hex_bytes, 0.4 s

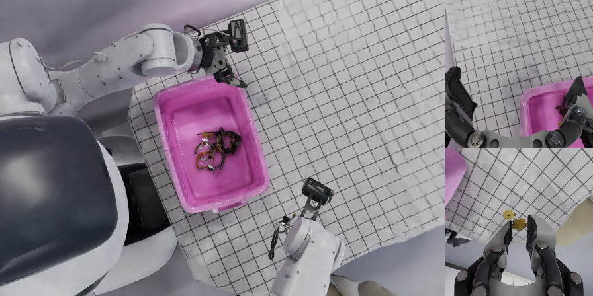R 204 1040 -75, 5 99 10, 87 0 -49, 19. L 68 992 341, 80 59 12, 15 0 -99, 121. Camera 1237, 2 99 12, 100 -2 0

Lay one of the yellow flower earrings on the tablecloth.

7B183BAD27FA7FD7ECFFF800800800800800800000
